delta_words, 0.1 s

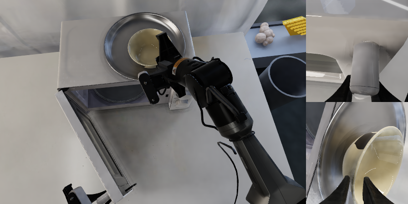R 20 467 284, -33 72 61, -34 -69 64, 15. L -136 602 -67, 56 70 43, 62 -1 -79, 20. Camera 785, 0 94 34, 100 0 0

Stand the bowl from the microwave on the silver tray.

R down 5 near 1 tipaway 0 open 26 L right 17 up 1 away 9 tipaway 1 ccw 2 close 5
